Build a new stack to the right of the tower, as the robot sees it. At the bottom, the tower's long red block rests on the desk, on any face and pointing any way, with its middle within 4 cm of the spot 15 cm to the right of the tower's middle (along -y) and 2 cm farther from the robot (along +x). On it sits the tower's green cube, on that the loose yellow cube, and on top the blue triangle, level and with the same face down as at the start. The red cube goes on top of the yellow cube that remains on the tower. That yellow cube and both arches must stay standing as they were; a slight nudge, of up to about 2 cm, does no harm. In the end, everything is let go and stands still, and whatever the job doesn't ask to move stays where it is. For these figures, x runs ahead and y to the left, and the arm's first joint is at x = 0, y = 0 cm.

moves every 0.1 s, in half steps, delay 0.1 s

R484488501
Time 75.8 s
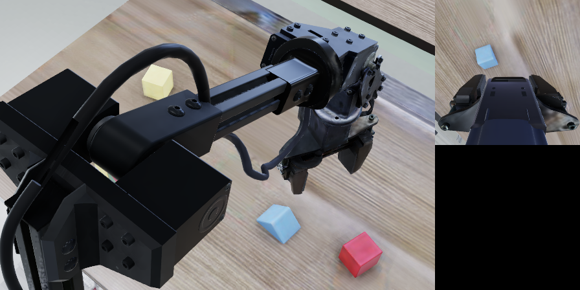C555 R524628336502600499409501459051

R468478499498494500500
R448472500498490500500
R432464500498488500500
R422466503498486500500
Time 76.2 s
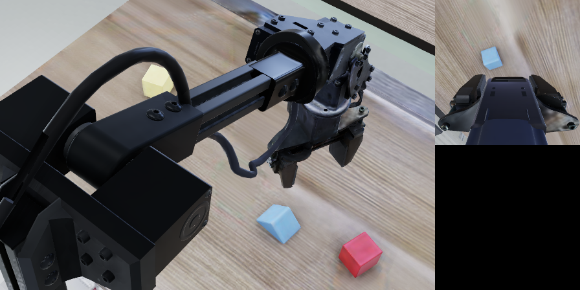C555 R520625337502600499409502458051

R418468503500486500500
R418470501500484500500
R418472501498484500500
R418476501498486500500
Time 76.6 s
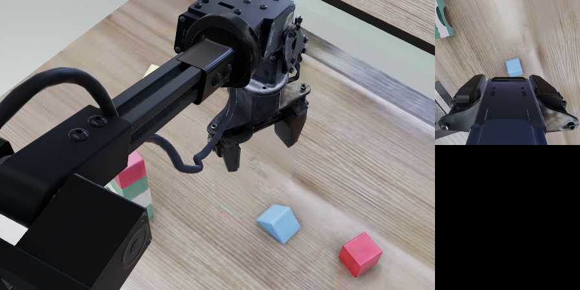C555 R506619338502600501412502453051

R418478499498484500500
R416482499498484500500
R416484499498484500500
R417492495496484500500
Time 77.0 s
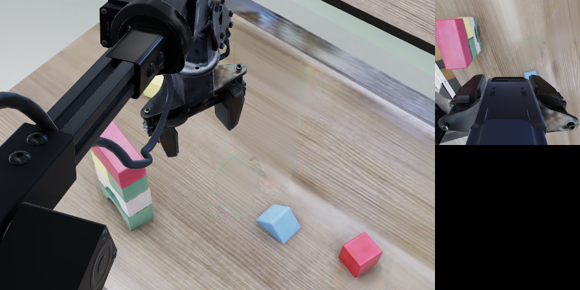C555 R491615340501600502414502448051

R417498495498484500500
R429508494498484500500
R441516493498486500500
R459522493498490500500
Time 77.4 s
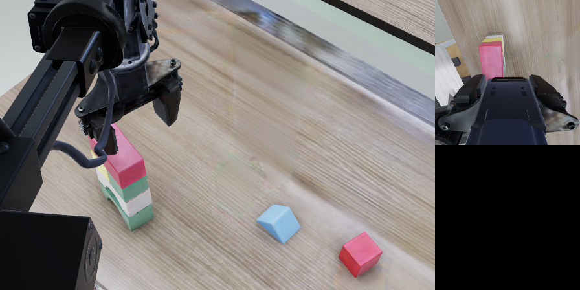C555 R478615340500600501418500443051

R472524496498490500500
R484528495498494498500
R492530495
R495528492
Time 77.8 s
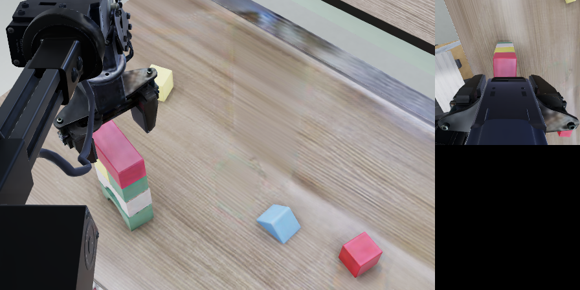C555 R473618340499600502420501441051

R496522494
R496520494
R496520494
R496520494
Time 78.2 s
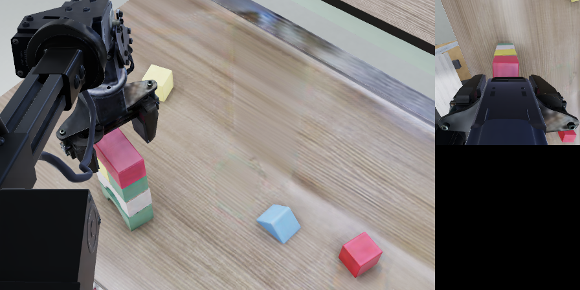C555 R473622340499600502420501441051

R496518494
R497514494
R497508494
R497504494
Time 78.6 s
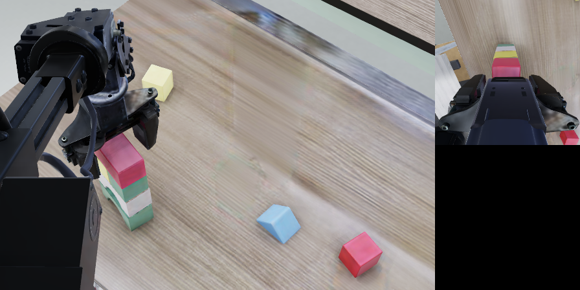C555 R473625340499600502420501441051

R497504494
R497504494
R497504494
R498504496
hold
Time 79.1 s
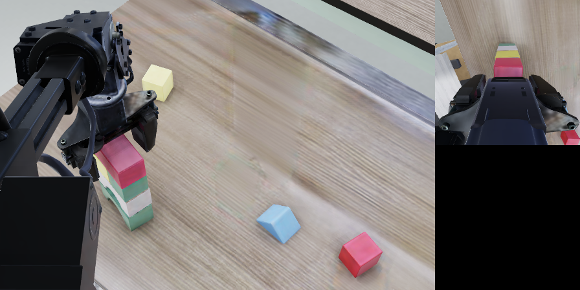C555 R473625339499600501420500440051

hold
hold
hold
R500500500500500500468
R500498500500500500468
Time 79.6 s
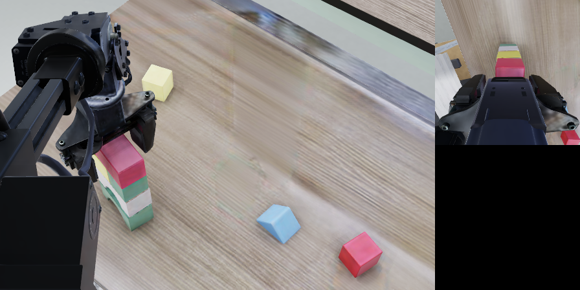C555 R473625339499600501420500440045

R500500500500500500481
R500500500500500500492
R500500500500500500492
R500500500500500500492
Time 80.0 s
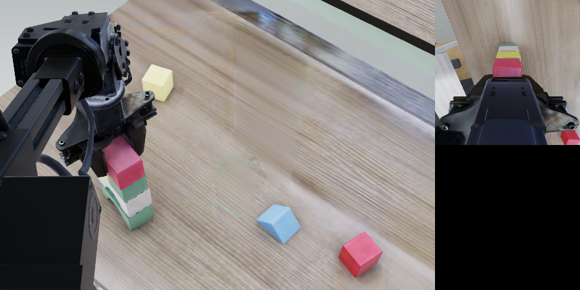C555 R473625339499600501420500440029

R500484504
R501470506
R508468501
R514472497
R531480481
R546484470
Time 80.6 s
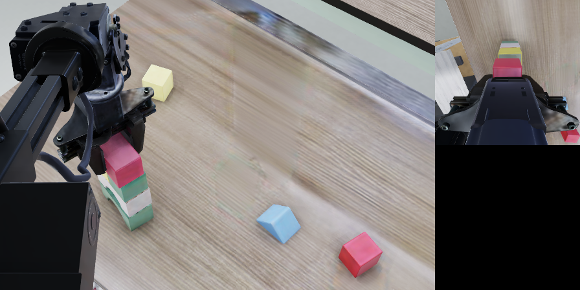C555 R473623339499600500420499439029

R557494461
R560506455
R561516457
R561522457
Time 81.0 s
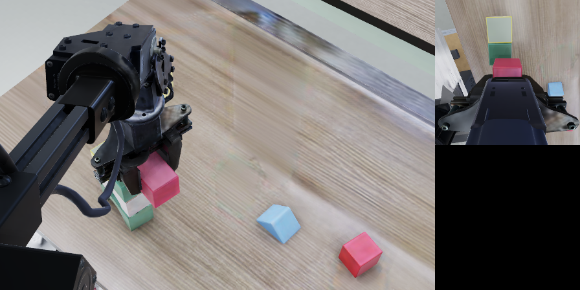C555 R483623331499600499421499438029

R559528461
R557532463
R553536463
R549540464
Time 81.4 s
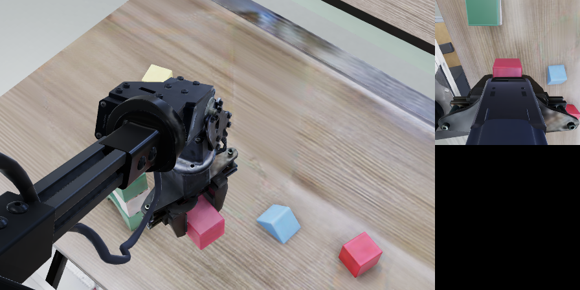C555 R493629324500600500421500438029

R541548468
R532550475
R522544480
R517536483
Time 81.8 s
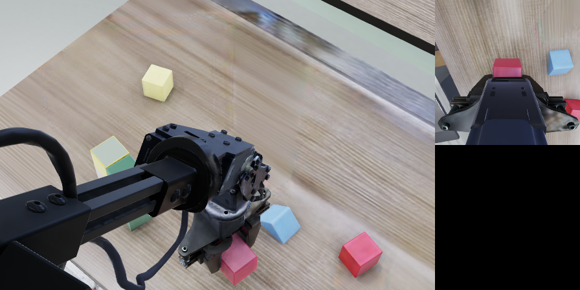C555 R500638319502600502421502439029

R515528487
R509518491
R506516496
R504516498
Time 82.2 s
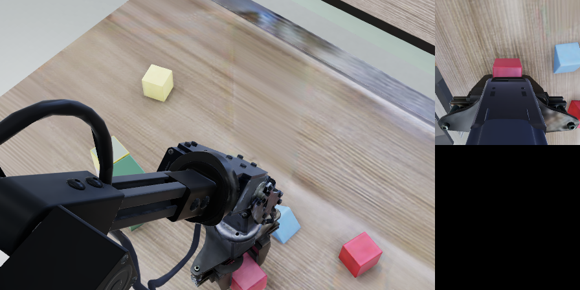C555 R503643317501600501420502440029

R502516498
R502514498
R502514498
R502512498
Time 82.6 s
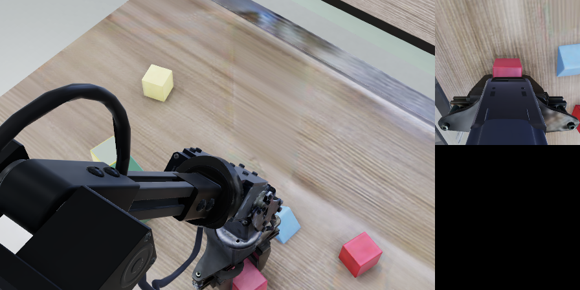C555 R503646317501600501420502440029

R502508498
R502508498
R502504500
hold
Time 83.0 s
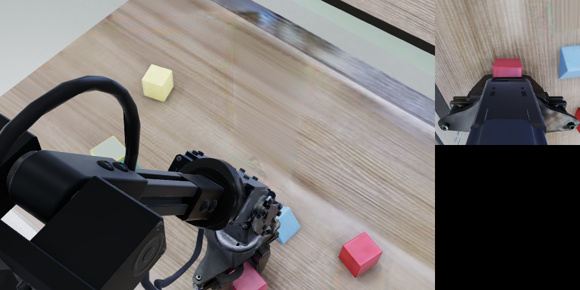C555 R503647317501600501420502439029

hold
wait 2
R502502500500498500514
R502502500500498500511
R500500498498500502507
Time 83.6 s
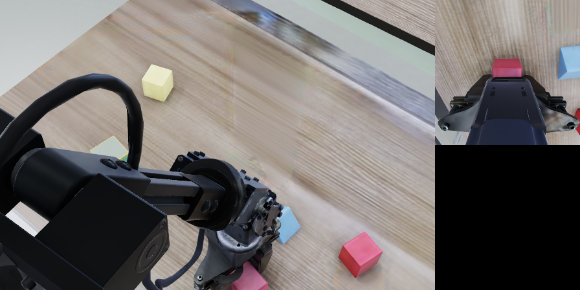C555 R503648317501600501421502439036

hold
hold
hold
R504478506500500500511
R507458509500500500512
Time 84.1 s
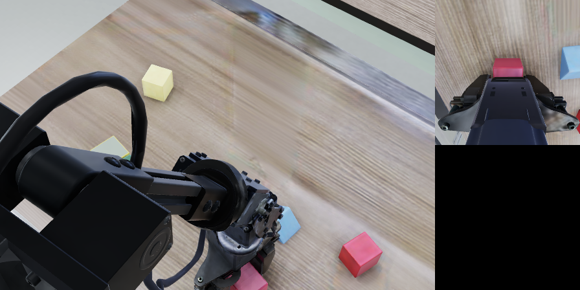C555 R503648316500600500421500439041

R493434513500498500506
R484412521
R459408536506500496500
R434412550506496496500
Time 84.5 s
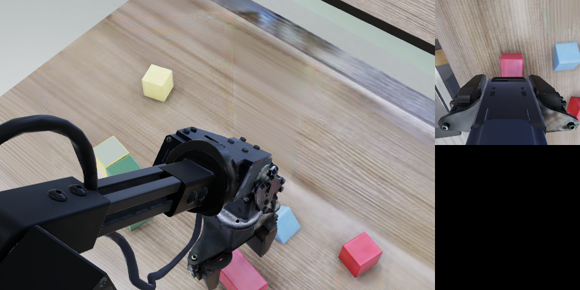C555 R500636318498600498419497441050

R428434552504490498500
R432454546502490498500
R433472540500492498500
R433480540502492500500
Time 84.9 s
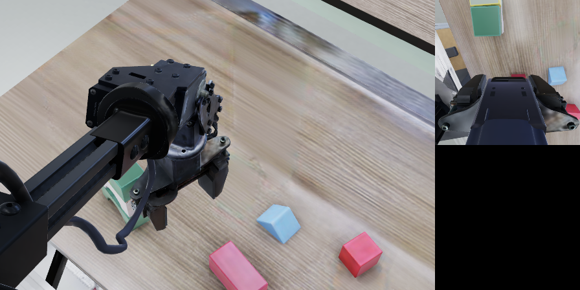C555 R488625327498600500419499441050

R439494533498492500500
R446502529498492498500
R462514519498494498500
R471522515
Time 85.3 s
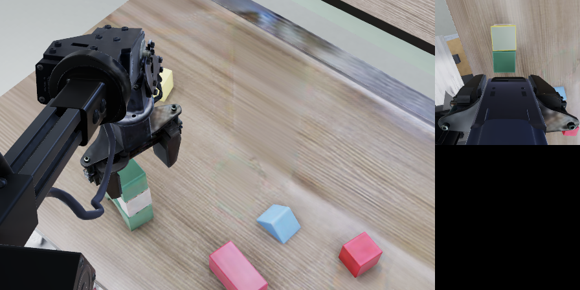C555 R478623334498600501421499439050

R485526509
R492528505
R496524502
R496520500
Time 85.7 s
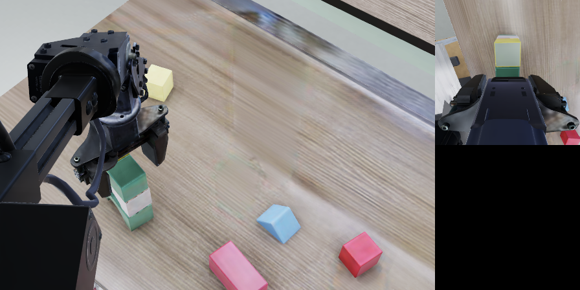C555 R476627336498600502422500438050

R496518498
R496518500
R498518500
R498518500
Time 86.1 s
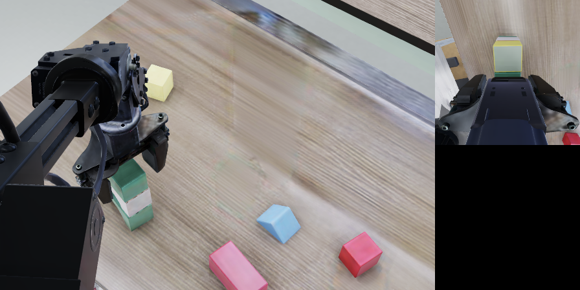C555 R475630336499600502422500438050

R498512500
R498506498
hold
hold
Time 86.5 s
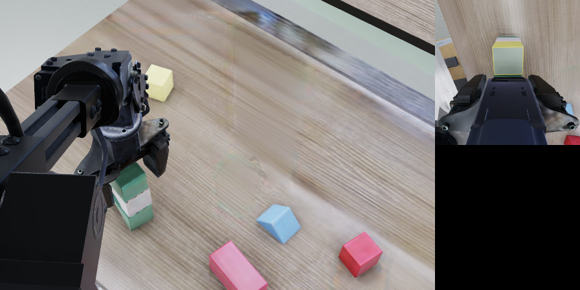C555 R475632336499600501422500438050

hold
hold
hold
hold
hold
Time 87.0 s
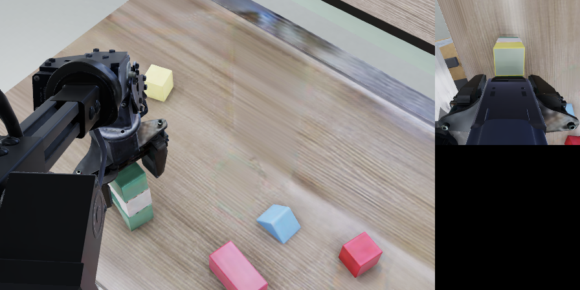C555 R475632336499600502422500438050

hold
R500500502500500500470
R500500502500500500470
R500500500500500500482
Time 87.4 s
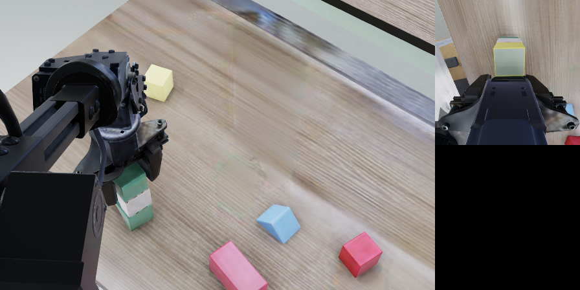C555 R475632336499600501422500438033

R500498500500500500491
R500500500498500500492
R500500500500500500492
R500484500
R500468500
R502470500
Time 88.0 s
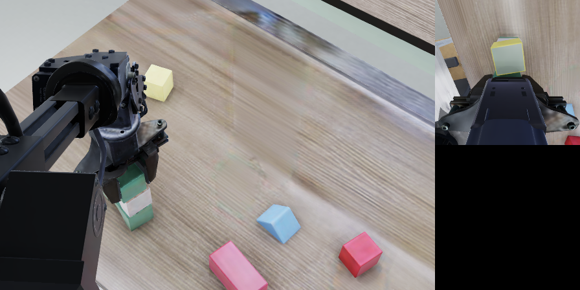C555 R475632336499600500422499438029

R504478500
R515484491
R527486482
R545494468
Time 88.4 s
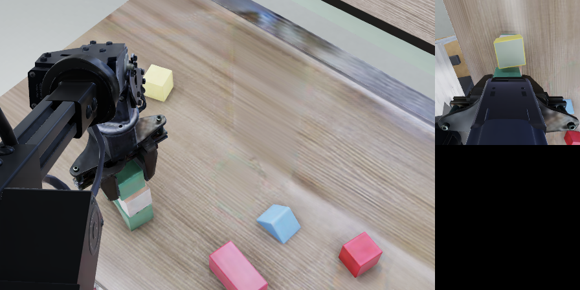C555 R476629335499600501422500438029

R561502459500504500490
R566508454500508500490
R566510454500508500490
R563514460502506500490
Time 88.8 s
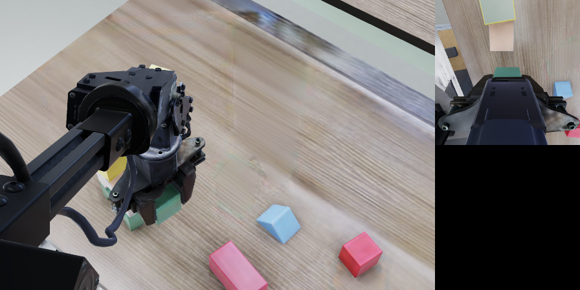C555 R486630327498600499422498437029

R559516463502506500490
R555516463500508500490
R547516468500508500490
R540514472502506500490
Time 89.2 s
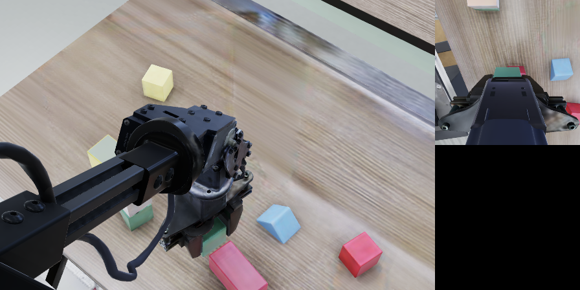C555 R496633321499600500421499439029

R532512477
R521508484
R513508489
R513510489
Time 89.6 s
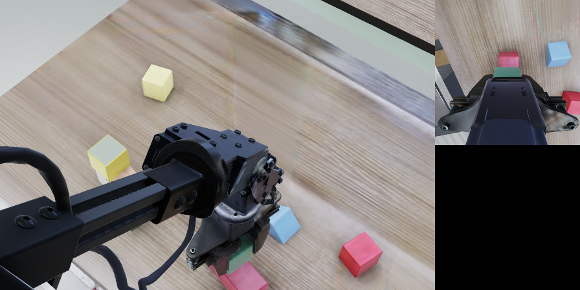C555 R502635317500600502420501440029

R509508493
R506510496
R502514496
R502516496
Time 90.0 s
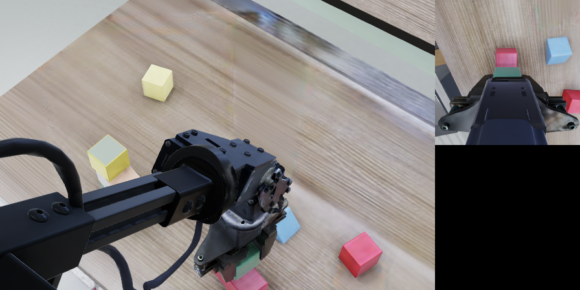C555 R503637317501600502420502440029

R502516496
R502512496
R500510496
R500506498
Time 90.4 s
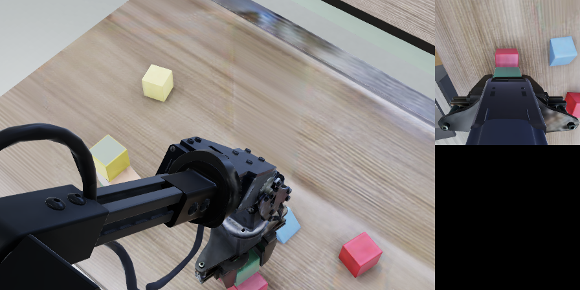C555 R504639316501600501420501440029

hold
hold
hold
R502500498500500500514
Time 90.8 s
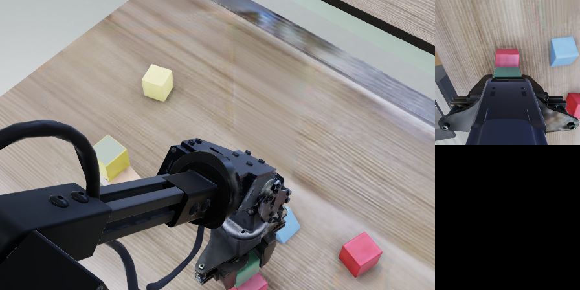C555 R504640316501600501420501440029

R502500498500500500512
R502500500500500500507
hold
hold
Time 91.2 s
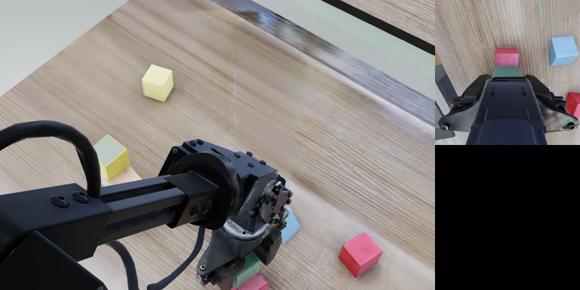C555 R504640316501600501420501440039

hold
R502482504500500500512
R505466508500498500512
R499446516500492500506
R496430526502488500500
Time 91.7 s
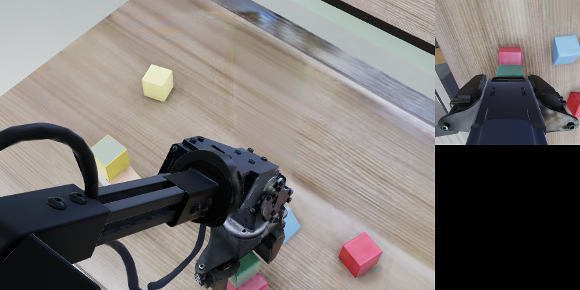C555 R503637316499600499420498440050

R483430554502482500500
R470436577502478498500
R465460579502478498500
R462482572500480500500
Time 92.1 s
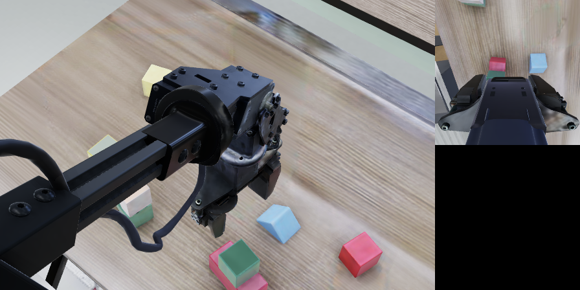C555 R502624327500600503427502431050

R463502565496482502500
R464508567496484502500
R463512565496484502500
R463516565496484500500
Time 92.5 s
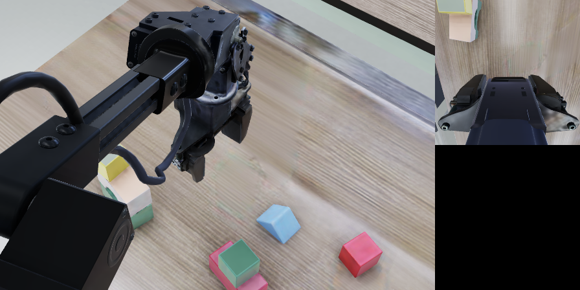C555 R496623341500600503436502423050

R463520563494486501500
R463522563496486500500
R465524561496484500500
R465528561494484501500
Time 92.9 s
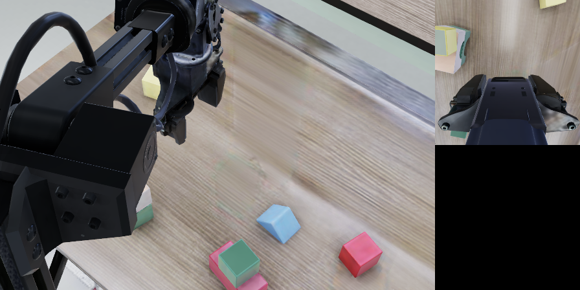C555 R491627354499600503444502418050

R465528561496486500500
R465532559496484500500
R467532557494484501500
R472530547494488501500
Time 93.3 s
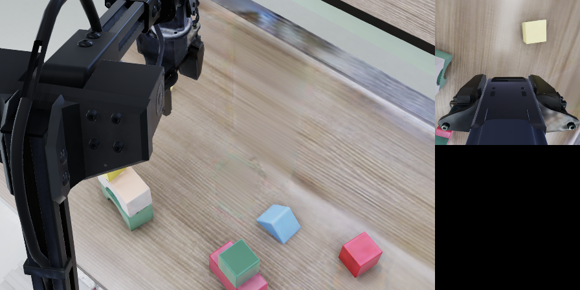C555 R486632367499600504451503413050

R475528538496488500500
R477522532496488500500
R480518528496492500500
R482516522496492500500
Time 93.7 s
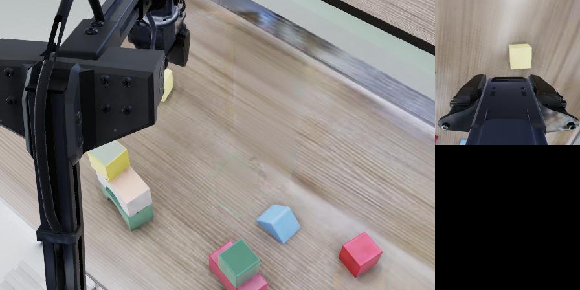C555 R482636376499600503456502410050

R483512515496492500500
R487508513496494500500
R489508511
R489508509498496500500
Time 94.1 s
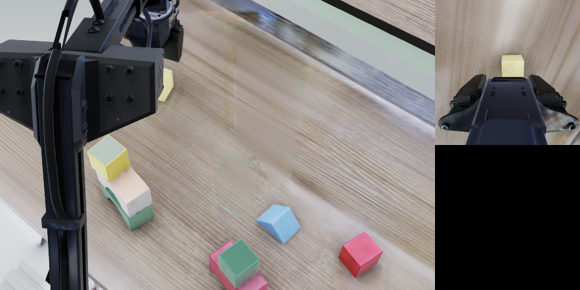C555 R481638379498600502459501409050

R489506509
R489506511498494498500
R489504507496494500500
R492502501
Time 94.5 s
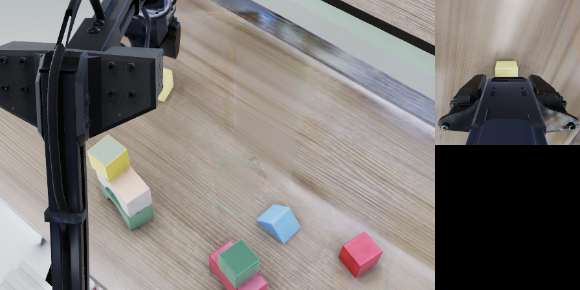C555 R480640382498600502461502408050

R494500499
R494498499
R494498499
R494498499
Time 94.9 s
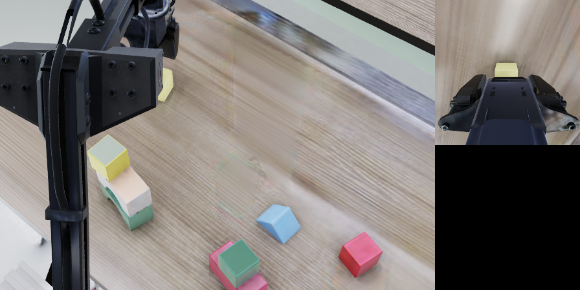C555 R480640382498600502462501408050

R496498498
hold
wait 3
R500510502
R502520504
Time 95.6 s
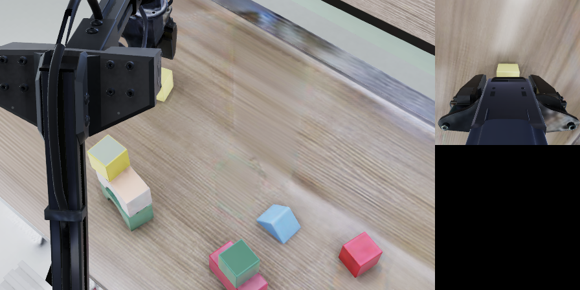C555 R479640382498600501462500407050

R503518506
R500518504
R500516502
R502516504
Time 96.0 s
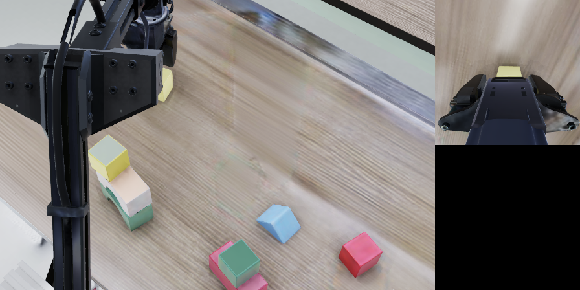C555 R479643381498600498463498407050

R502518504
R500520502
R500518502
R502510504504502500470
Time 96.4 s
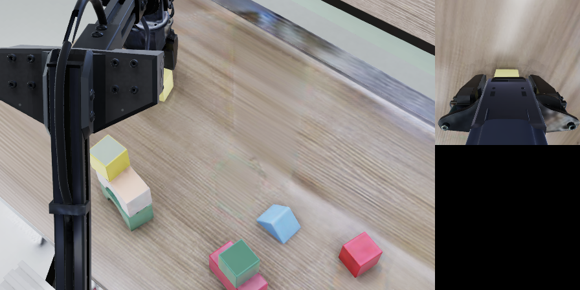C555 R479646382498600499463499407050

R502504504504502500470
R502502502502500500482
R500502502502500500492
R500504500502500500492
